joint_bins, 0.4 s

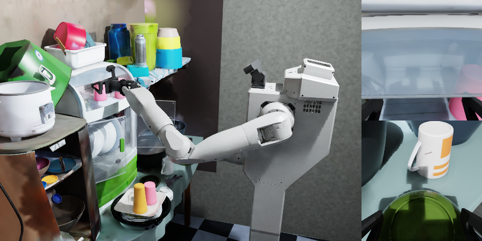R joints 2 -11 -9 88 -24 -20 -30, 599 -494 63, 71 -55 -44, -62 -79 0, 89. L joints 72 22 -45 -71 58 29 -23, 914 81 690, 98 -21 -1, -21 -98 0, 89. Torso joints -166. Base. Head -7 36. Camera 6 1618 1116, 27 -90 -34, -96 -29 0

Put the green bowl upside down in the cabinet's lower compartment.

127 127 128 124 128 130 129 253 133 125 127 137 127 127 132 253 128 128 128 128 128 128
